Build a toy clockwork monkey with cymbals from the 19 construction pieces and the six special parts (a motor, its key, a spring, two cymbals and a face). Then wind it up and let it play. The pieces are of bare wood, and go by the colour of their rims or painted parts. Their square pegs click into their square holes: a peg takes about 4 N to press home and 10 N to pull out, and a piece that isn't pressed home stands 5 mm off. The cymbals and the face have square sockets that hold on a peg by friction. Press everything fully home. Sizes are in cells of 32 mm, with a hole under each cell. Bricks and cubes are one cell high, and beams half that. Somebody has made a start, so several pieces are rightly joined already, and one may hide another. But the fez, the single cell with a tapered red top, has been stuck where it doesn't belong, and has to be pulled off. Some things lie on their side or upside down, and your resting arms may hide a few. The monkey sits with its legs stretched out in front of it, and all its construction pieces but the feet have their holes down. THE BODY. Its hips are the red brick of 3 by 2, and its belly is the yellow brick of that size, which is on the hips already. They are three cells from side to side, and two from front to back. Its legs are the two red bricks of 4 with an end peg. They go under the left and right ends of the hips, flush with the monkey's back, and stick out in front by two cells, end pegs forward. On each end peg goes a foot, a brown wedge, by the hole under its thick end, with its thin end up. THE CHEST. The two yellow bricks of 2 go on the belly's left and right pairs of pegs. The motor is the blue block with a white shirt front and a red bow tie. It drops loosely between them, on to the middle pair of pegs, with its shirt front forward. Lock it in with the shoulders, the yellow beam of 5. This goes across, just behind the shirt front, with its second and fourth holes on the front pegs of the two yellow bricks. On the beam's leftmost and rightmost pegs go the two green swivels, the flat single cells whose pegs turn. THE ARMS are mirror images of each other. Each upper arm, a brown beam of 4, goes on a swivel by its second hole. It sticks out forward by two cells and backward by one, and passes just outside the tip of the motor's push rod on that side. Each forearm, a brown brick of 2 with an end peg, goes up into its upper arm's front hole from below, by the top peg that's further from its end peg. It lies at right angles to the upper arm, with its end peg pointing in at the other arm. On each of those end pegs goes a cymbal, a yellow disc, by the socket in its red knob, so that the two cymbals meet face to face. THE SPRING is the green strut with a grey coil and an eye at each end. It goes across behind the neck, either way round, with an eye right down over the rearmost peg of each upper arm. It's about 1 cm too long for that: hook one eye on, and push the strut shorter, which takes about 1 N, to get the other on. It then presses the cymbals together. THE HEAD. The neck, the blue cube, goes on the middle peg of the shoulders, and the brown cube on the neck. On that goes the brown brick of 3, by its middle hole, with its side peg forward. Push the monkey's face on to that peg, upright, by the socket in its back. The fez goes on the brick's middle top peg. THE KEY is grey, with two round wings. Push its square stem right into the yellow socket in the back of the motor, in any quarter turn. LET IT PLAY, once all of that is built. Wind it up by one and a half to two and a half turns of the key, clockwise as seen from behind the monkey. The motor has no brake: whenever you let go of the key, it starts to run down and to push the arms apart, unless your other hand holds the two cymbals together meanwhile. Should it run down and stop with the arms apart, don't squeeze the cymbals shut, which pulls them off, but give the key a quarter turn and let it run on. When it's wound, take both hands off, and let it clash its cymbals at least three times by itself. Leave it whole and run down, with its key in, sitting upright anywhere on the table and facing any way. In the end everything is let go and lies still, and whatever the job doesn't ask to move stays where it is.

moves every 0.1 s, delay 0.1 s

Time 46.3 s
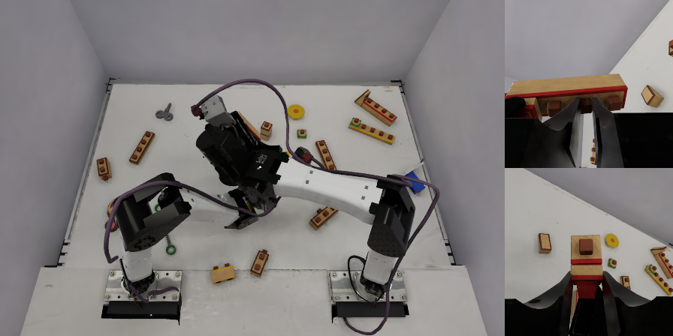C561 R493673374493529596587455520031 L502687378503495600545589503015

R500497503 L501501498500500500510
R502499502 L501501498
R502499502 L501501498
R502499502 L501501498
L500502488
L500503478
R502490498500497499490 L497503467500500498500
R503480496499495498490 L493504458499501497500
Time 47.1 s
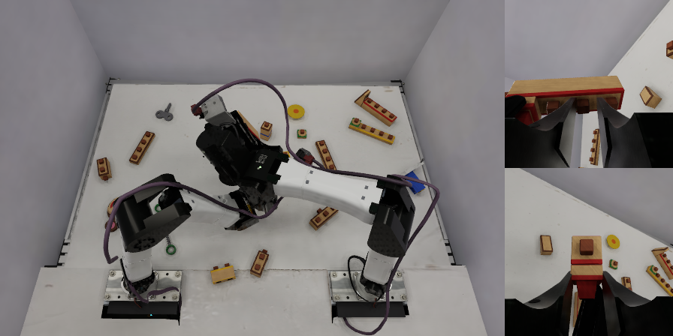C561 R493673374492528596588456520031 L504687376505495600546589503025

R505466493499491496490 L484501470499502493500
R508450490500489496490 L479495488499503488500
R509437490502488498490 L478493502499503485500
R511429488503487499490 L480496508498504484500
R511430487503486498490 L484502509496507485500
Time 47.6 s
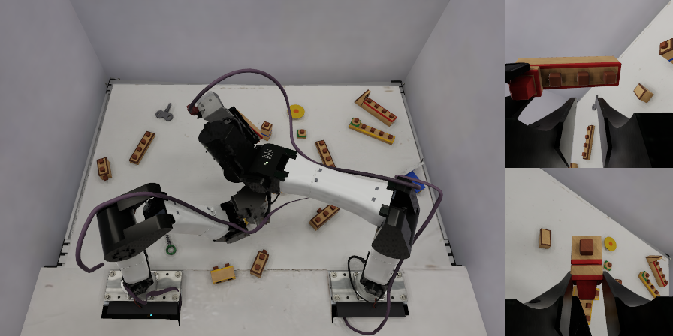C561 R494664372484532593581450531031 L499683369508492599558582502025

R511436486503485496490 L487507508495509487500
R511441484503483495490 L488508507494511487529
R512443482504482493490 L489508506494512486529
R511448483504483494490 L491510504494511487521
R512446481506481495490 L491511504493512486500
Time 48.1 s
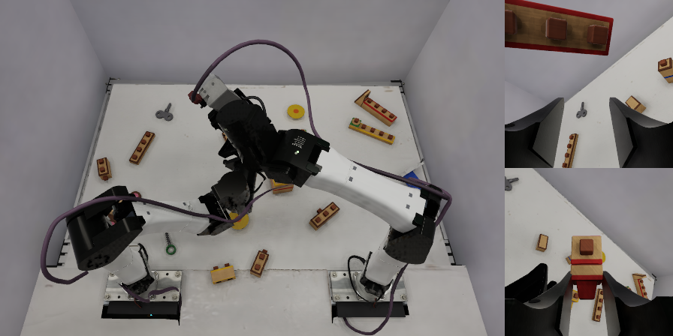C561 R497646367469532590570444544031 L494679373515492599573568495054

R513447479507479494490 L491511504491513484500
R514452476508477494490 L489512503489515482500
R513454475510475494490 L488510502488515480500
R512464474512475495490 L491513499487516480500
R510474473513475495490 L494517497486516481500
